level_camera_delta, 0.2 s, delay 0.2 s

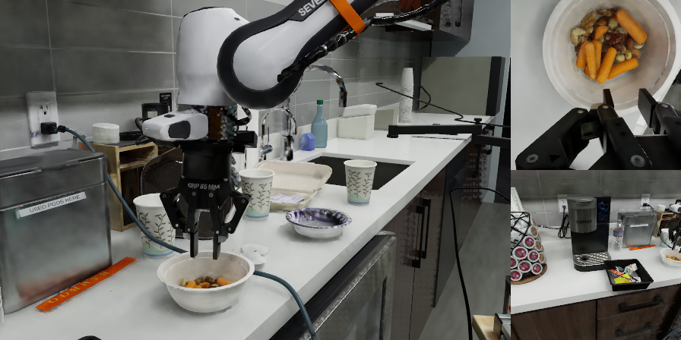R -76 270 669, -3 100 -3, 98 3 -19, 31. Camera 372, 0 21 98, 100 0 0

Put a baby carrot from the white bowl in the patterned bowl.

R500498501503487497501
